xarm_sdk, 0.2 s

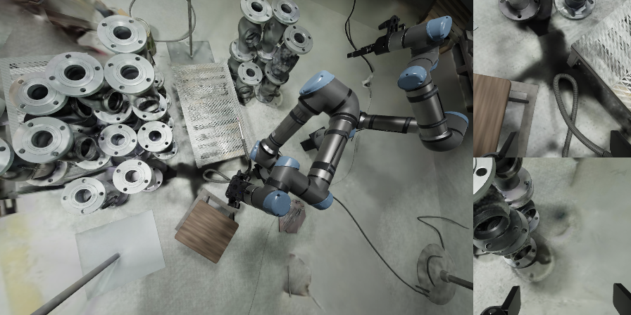R 376 -316 595, 47 0 -88, 0 -100 -1, 88. L 54 594 450, 24 17 -95, 62 -79 1, 88. Camera 139 709 1172, 4 -27 -96, -47 -85 22
right.set_servo_cartesian([376.0, -316.2, 594.5, -179.6, -28.2, -0.4])
right.set_gripper_position(850)
left.set_servo_cartesian([53.6, 593.7, 449.5, 179.1, -17.3, 38.3])
left.set_gripper_position(850)

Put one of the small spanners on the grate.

left.set_servo_cartesian([-57.8, 595.2, 414.7, 179.3, -14.2, 51.2])
